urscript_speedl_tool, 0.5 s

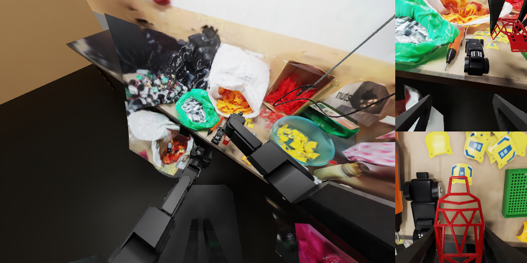R 198 593 327, 10 99 13, 85 -2 -53, 51. L 40 618 230, 44 34 83, 89 0 -46, 75. Base. Camera 681, 0 87 50, 100 0 0

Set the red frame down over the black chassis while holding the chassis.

speedl(in_tool([-0.061, -0.054, -0.009, 0.02, -0.02, -0.08]), a=5) # right
rq_move(151) # right
speedl(in_tool([0.000, 0.000, 0.000, 0.00, 0.00, 0.00]), a=5) # left
rq_move(63) # left
set_base([0.035, -0.035, -0.079])
